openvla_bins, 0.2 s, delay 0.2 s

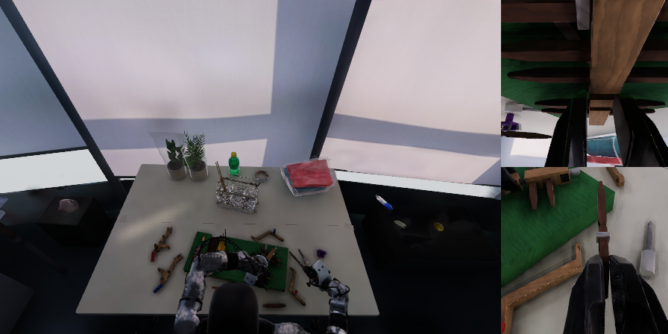R 230 429 1000, -55 -19 81, 79 -42 44, 6. L 61 412 1026, 29 31 91, -79 -46 41, 18. Camera 1073, 3 -69 -73

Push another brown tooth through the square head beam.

123 128 131 128 124 122 0 128 128 128 128 128 128 0
